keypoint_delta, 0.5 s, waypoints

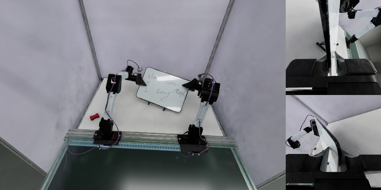R 368 716 949, -69 3 73, 51 73 45, 30. L 23 739 991, 98 13 -15, -1 -71 -71, 13. Camera 894, 0 66 75, 100 0 0

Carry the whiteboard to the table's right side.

R494492481494513487458471461 L504539507508499473476585555
